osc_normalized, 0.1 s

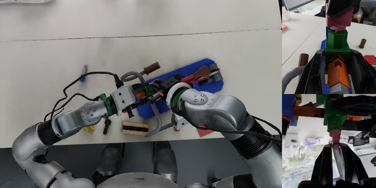R 290 -31 273, 43 50 -75, -58 79 20, 7. L 281 -19 219, 40 -88 -25, -91 -42 0, 26. Camera 176 -7 862, 15 2 -99, 3 -100 -1

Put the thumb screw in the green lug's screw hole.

[0.001, -0.003, 0.000, -0.009, 0.017, -0.101, 1.00, 0.000, 0.000, 0.000, 0.000, 0.000, 0.000, 1.00]
